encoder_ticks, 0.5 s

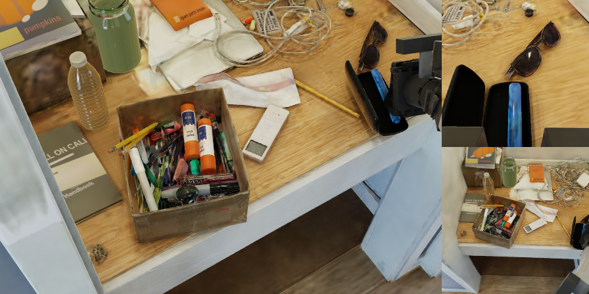R joints -32 147 119 -13 -19 -9, 562 -301 30, 77 -11 -62, -21 -97 -9, 12. Camera 72 322 940, 50 -25 -83, -45 -89 0
1679,3721,3399,1901,1836,1943,12

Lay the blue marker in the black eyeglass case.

1681,3727,3388,1903,1839,1951,0
